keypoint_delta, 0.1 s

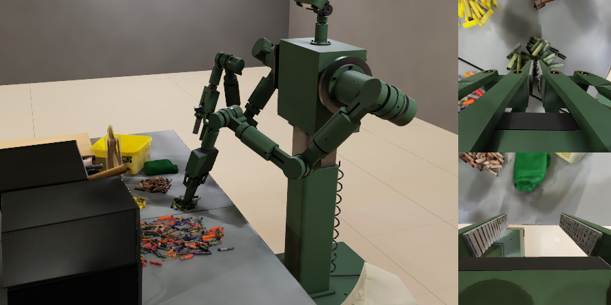R -131 732 2192, -28 95 -11, -34 1 94, 85. L -143 817 1791, -30 91 30, 70 0 71, 6. Camera 858, 0 34 94, 100 0 0

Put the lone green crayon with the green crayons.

L499502499496501496505501505
